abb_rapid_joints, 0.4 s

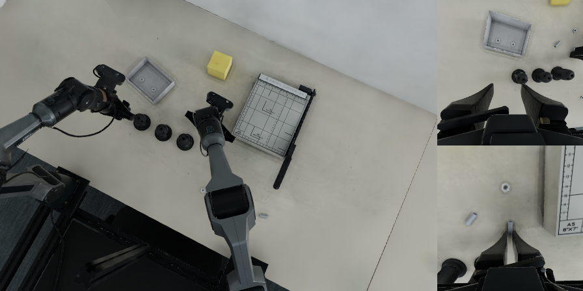R joints 40 128 -91 -3 52 46, 358 -22 13, 10 0 -99, -8 -100 -1, 7. L joints -12 84 -48 -2 45 -5, 283 240 119, 22 -6 -97, -8 -100 4, 52. Camera 130 -156 1101, 17 8 -98, 43 -90 0
T_ROB_R: MoveAbsJ [39.9,127.7,-91.5,-3.4,51.9,46.1], vmax, fine, tool0;
T_ROB_R: g_MoveTo 6.9;
T_ROB_L: MoveAbsJ [-11.6,84.0,-48.0,-1.6,45.2,-5.3], vmax, fine, tool0;
T_ROB_L: g_MoveTo 52.1;

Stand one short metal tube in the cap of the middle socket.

T_ROB_R: MoveAbsJ [39.2,117.6,-82.3,-7.4,42.9,36.9], vmax, fine, tool0;
T_ROB_R: g_MoveTo 0.0;
T_ROB_L: MoveAbsJ [-11.9,84.3,-48.4,-2.2,45.4,-4.8], vmax, fine, tool0;
T_ROB_L: g_MoveTo 49.1;
